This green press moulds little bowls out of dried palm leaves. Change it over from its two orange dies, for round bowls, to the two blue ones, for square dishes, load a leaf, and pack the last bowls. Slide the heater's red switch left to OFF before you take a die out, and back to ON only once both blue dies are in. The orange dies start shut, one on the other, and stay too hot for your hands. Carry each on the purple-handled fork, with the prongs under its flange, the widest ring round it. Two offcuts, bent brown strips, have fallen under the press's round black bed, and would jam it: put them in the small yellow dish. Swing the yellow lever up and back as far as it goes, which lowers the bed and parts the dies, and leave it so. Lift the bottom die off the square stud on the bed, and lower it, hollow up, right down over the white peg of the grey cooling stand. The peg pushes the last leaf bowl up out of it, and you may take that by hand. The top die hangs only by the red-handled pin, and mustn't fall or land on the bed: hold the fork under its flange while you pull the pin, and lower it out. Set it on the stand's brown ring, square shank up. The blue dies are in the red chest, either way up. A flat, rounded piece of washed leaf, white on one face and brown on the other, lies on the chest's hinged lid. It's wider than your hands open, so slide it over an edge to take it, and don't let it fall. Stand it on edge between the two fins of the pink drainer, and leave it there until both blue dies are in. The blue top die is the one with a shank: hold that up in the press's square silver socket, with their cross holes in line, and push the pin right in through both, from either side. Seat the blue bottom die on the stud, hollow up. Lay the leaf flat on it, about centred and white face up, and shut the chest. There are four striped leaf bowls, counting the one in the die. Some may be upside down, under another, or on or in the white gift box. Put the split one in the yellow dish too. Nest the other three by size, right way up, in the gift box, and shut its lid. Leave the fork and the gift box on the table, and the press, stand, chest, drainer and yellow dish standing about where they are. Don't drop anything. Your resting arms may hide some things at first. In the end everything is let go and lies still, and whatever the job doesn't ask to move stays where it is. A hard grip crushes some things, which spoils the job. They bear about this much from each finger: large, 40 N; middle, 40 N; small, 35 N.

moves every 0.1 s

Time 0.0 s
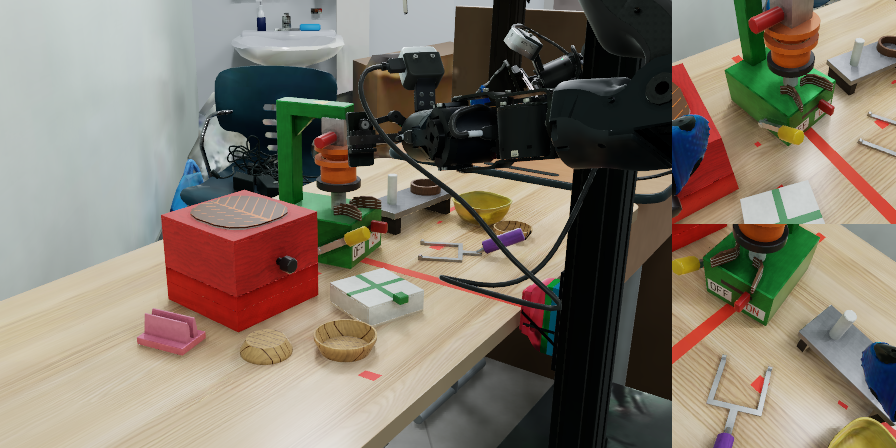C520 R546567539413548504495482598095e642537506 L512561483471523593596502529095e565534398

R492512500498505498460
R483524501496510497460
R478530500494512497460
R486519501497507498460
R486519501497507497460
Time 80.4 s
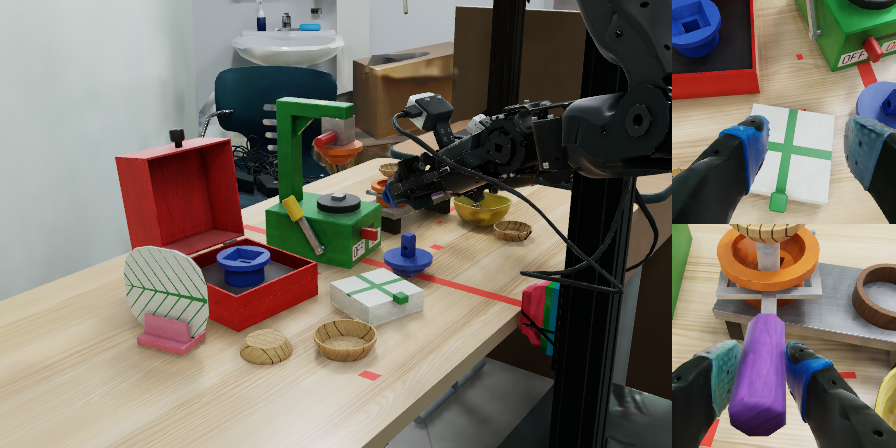C520 R538601558420539545549501587020e619552504 L514581482441550564574501567037e565538402

R501505498
R501504498
R501504498
R501503498
R501502498
R501502498
R501503499
R500502499
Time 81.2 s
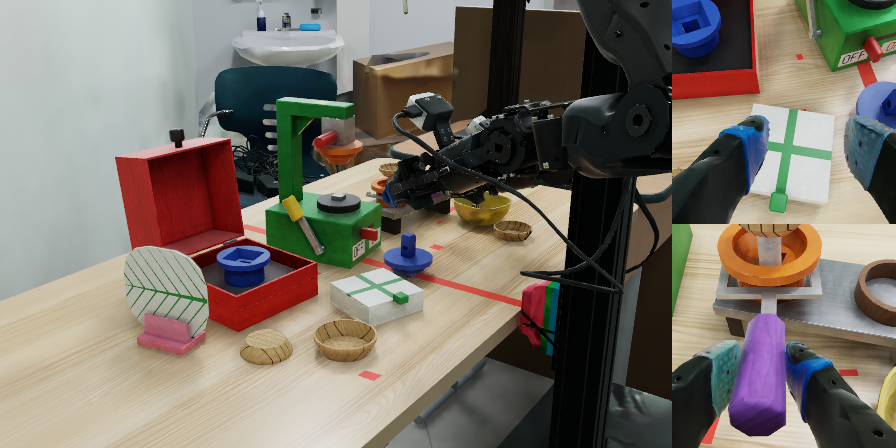C520 R538601558420539545549501587020e619552504 L514581482441550564574501567037e565538402

hold
hold
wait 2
R506501499 L494497506500507504494
R511503497 L489494513501515509494
R517503494499500499490 L483492515502517512500
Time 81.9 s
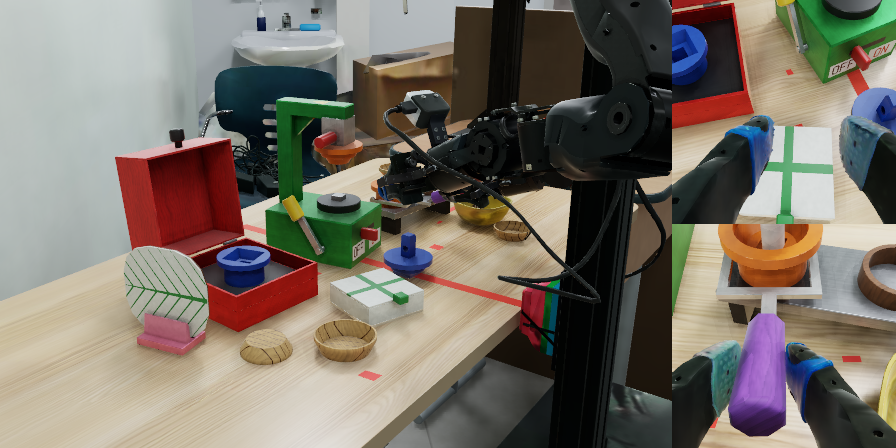C520 R540603556420541544549502587020e621551503 L512579486448545572582506556033e560539401

R518501493 L483494515502516512500
R524499490 L484495515501516512500
R528498488 L486496515501516512500
R532498485 L486495515501517512500
R533498485 L486496515501517511500
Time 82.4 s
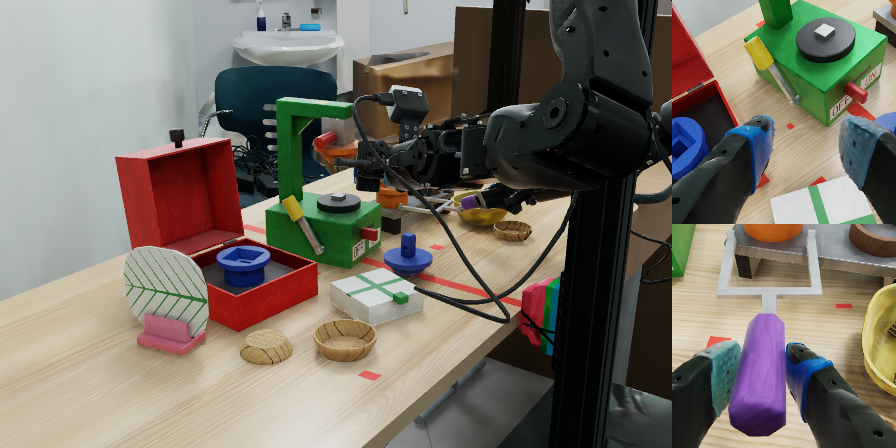C520 R553603549420541543549503587020e629547498 L505576494464533587593522530033e548540403

R521498492 L489497509501510507500
R508489487501497500490 L491498507500508506500
R499477480501492501490 L493498509500511507500
R500477476501490500490 L490496510501510508500
R492477480501489500490 L490497510501510508500
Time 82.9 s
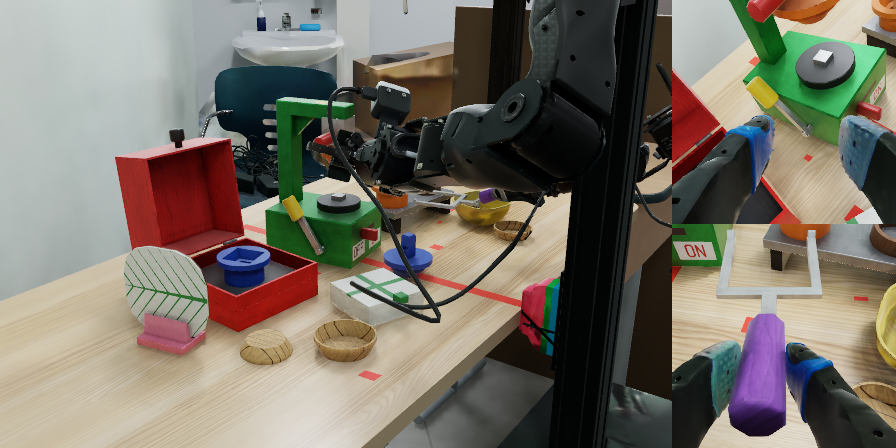C520 R556598541417541538542502591020e637542495 L500574498475529592593532516033e540541406

R482473484500488500490 L490498511501512508500
R480474490501490501490 L489498509501511508500
R477474494501491502490 L489497509501510508500
R474476496501490501490 L491498510500511507500
R472473499502491502490 L490497511501511507500
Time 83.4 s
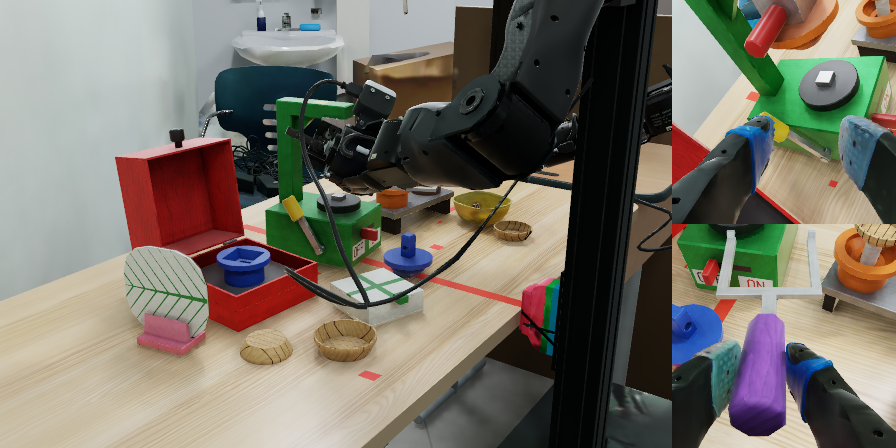C520 R545586534412543521524502597020e638541499 L496572504493524597589546495033e531541413

R472472498501491502490 L489497511501511508500
R473475496500490502490 L490498510501510508500
R476476498501491502490 L492497510501509506500
R484484499502495501490 L495499507500506503500
R493491500 L493498509501508505500
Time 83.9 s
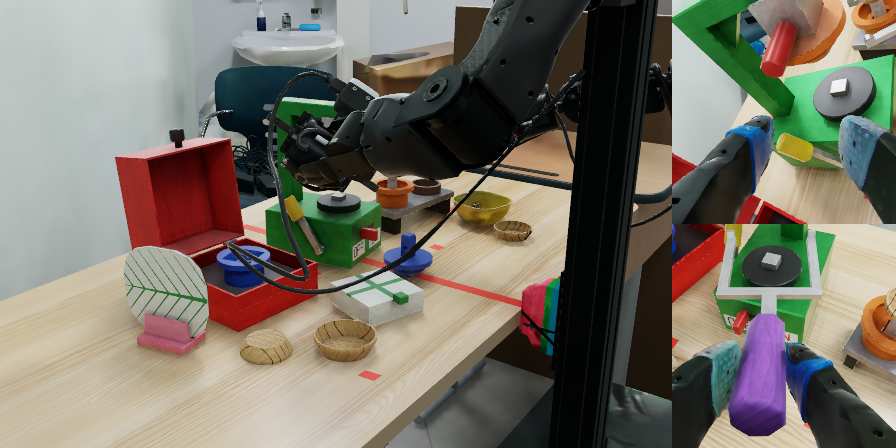C520 R534577533409541510512502599020e634544504 L492571508506523597581555482033e524540419

R498497500 L493497511501511507500
L490496511501510507500
L494498506500506504500
L495500505500504503500e489493510
L497499506501505504500
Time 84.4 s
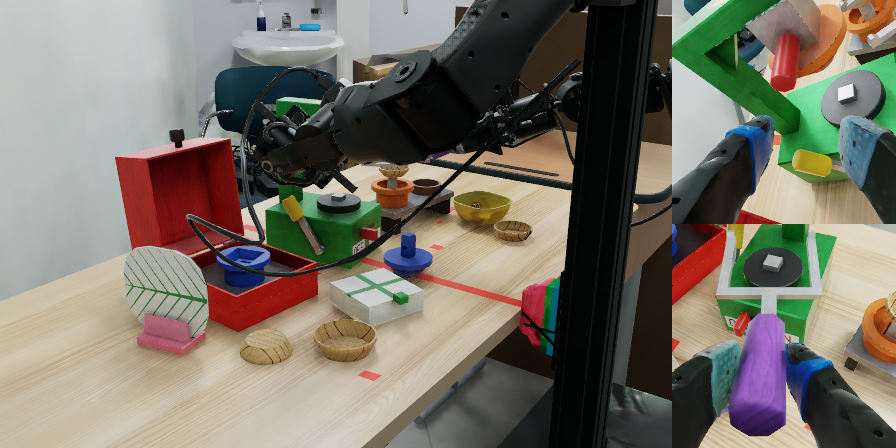C520 R534577533409541510512502599020e634544505 L489570511517523596573562472033e518538427

L495498507501506505500
L495497507501506505500
L495498507500506504500
L495498506500505504500
L497499504500502502500
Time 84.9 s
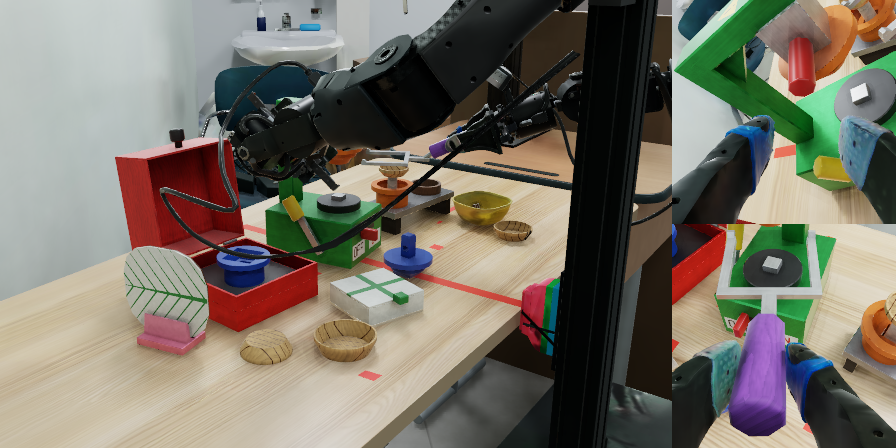C520 R534577533409541510512502599020e634544505 L487569514524523594566567467033e514536433

L500500502
L501501501
L501501502
L501501502
L502500502
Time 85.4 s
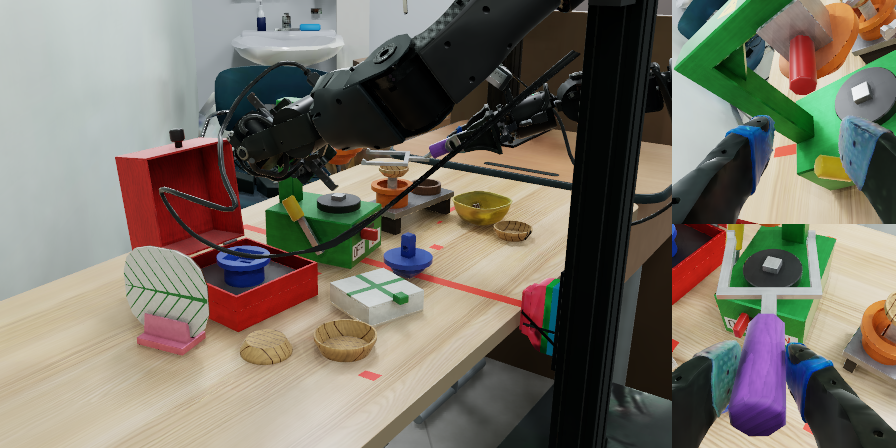C520 R534577533409541510512502599020e634545505 L486569514524523594566567467033e514536434

hold
hold
R489501501 L503502508
R478501503 L505504516
R472500504 L506506520
R473501503 L504506519
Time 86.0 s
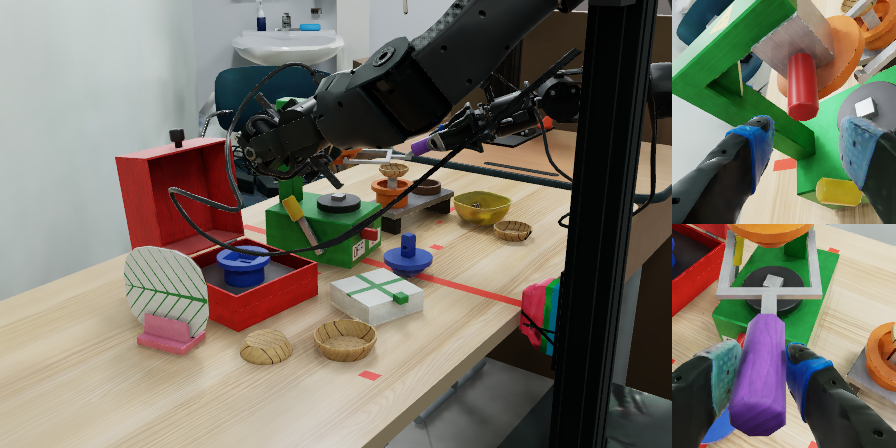C520 R527576534409541510511501599020e629548507 L488570519525522594566567466033e514537437

R484501501 L501504511
R487500501 L502504511
R487502502 L502506513
R489501501 L503505511500500501500
R491501501 L500502504
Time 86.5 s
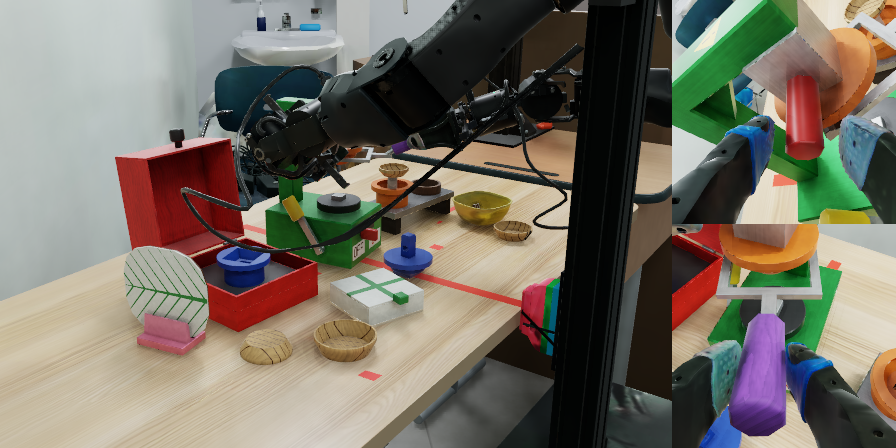C520 R519576535409540510511501599020e622551508 L491572527526522594566568466033e515537444

R490502500 L498501500
R489501500 L498501499
R493501500 L498501499
R498499501 L499501499
R500496501 L499501499
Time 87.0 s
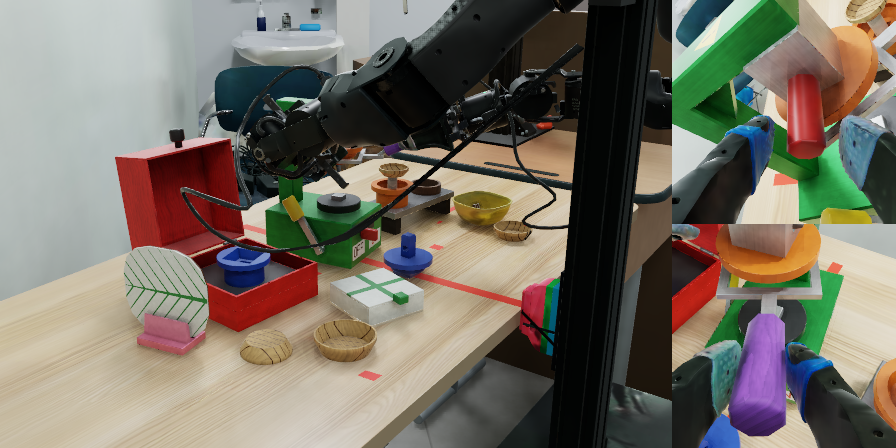C520 R517576535409541510511501599020e619552509 L490572527525522594565568466033e515537444

R500497500
R500495501 L500501499500500500468
R500495502 L500501500500500500468
R500495501 L500500500500500500481
R500498501 L499501499500500500484
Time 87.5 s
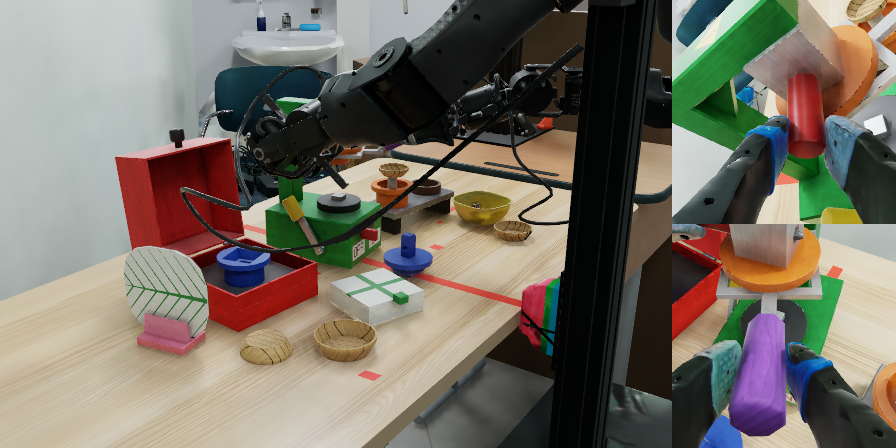C520 R516574535409541509511501599020e619552509 L490572527525522594565568467017e515537444

L500501499500500500484
L500501500499500500484
hold
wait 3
L496501492
L492501485
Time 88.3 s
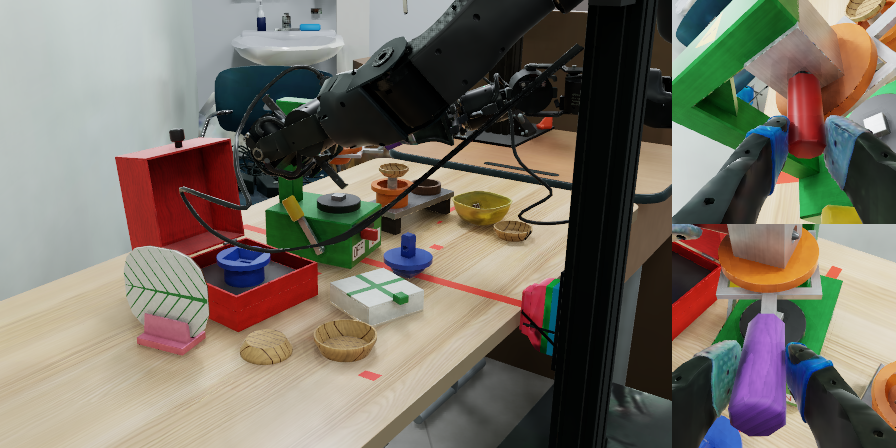C520 R516574535409541510511501599019e619552509 L490572526525522594565568466017e515537444

L490500480
L489500480
L490500482
L492501484
L494500487
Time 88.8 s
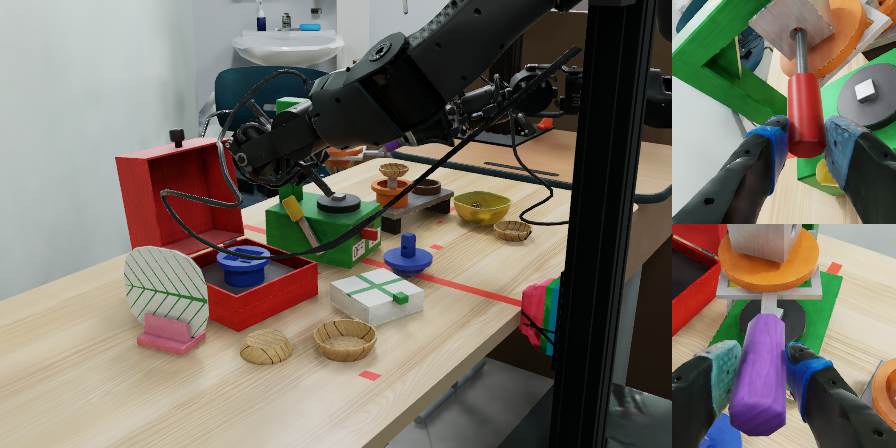C520 R517575535410542509511502599019e619552509 L485572517525524594565568466017e513536440

L496500492
L497497495
L497497495
L496496494
L496496492
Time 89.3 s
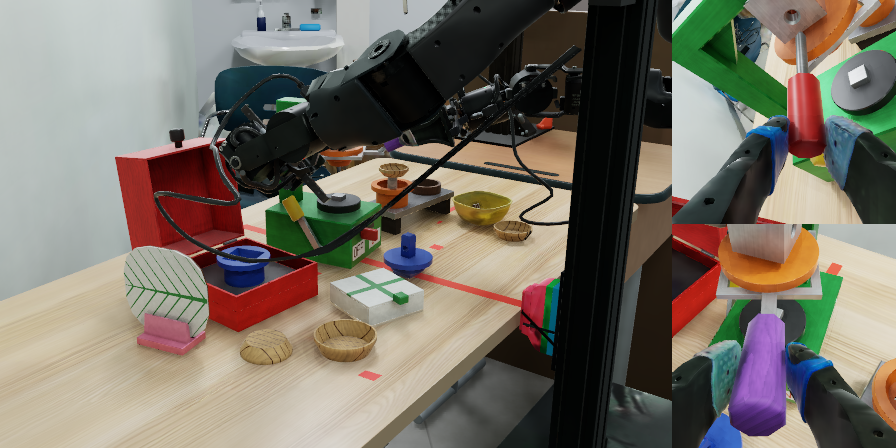C520 R517575535410542509511502599019e619552509 L484573514525524594565567465017e513535439

L496496493
L497496495
L499497498
L499496500
L500496500
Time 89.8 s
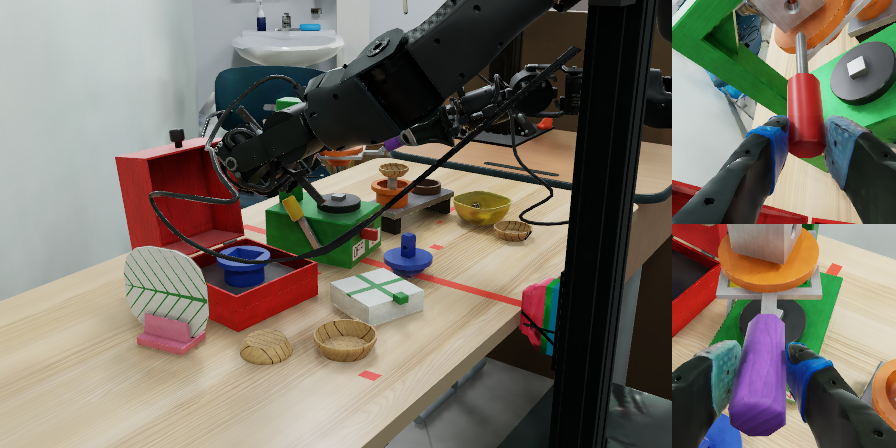C520 R517575535410542509511502599019e619552509 L483573512525525594565567465017e512535439

L500496500
L501496501
L500497501
L500497500
L500498500
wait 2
R499508498
R498517497500500501490
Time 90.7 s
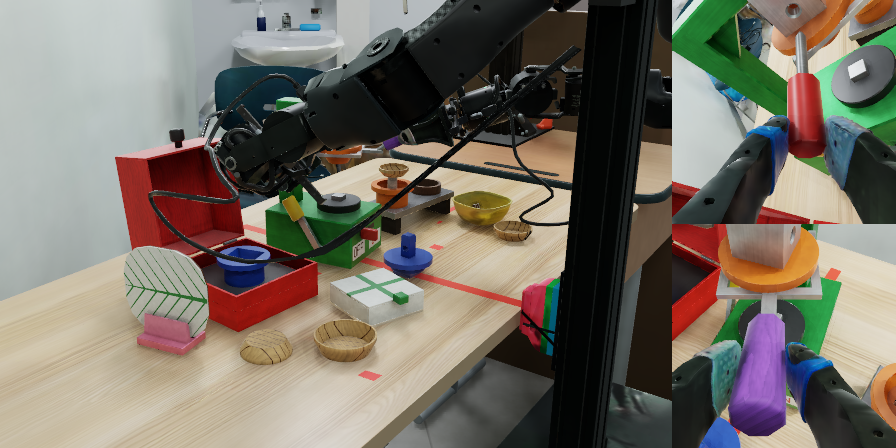C520 R516575535409540510511501599019e619552509 L483573512525524594565568465017e512535439

R499527497
R500532497
R515522497
R530509496
R528504497
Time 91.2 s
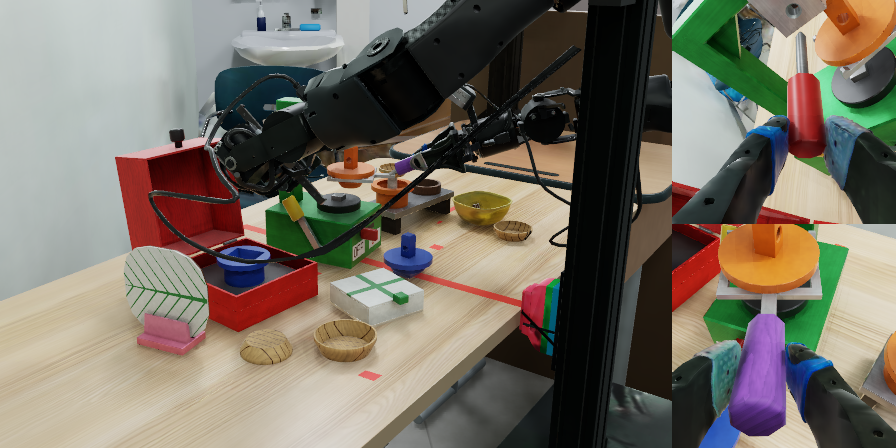C520 R523584534409540510512501599019e623550507 L483573512525524594565568465017e512535439

R528501503500501499490
R531496506500502500490
R530497507
R524497514499505499490
R521492525499507500490
